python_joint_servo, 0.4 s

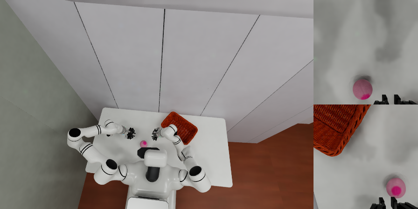R joints 53 129 -91 -100 -154 -112 320, 318 26 178, 17 35 -92, -99 5 -16, 17. L joints -49 -50 -31 -109 -92 42 48, 314 182 175, 17 -33 -93, 97 -13 22, 17. Camera -91 -12 1444, 48 2 -88, 7 -100 1
right.servo_j([0.926, 2.258, -1.580, -1.743, -2.683, -1.961, 5.588])
right.gripper.move(0.017)
left.servo_j([-0.858, -0.880, -0.543, -1.900, -1.606, 0.731, 0.844])
left.gripper.move(0.017)

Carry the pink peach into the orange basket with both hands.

right.servo_j([0.977, 2.259, -1.755, -1.671, -2.580, -1.922, 5.855])
right.gripper.move(0.016)
left.servo_j([-0.990, -1.010, -0.495, -1.861, -1.642, 0.864, 0.669])
left.gripper.move(0.016)
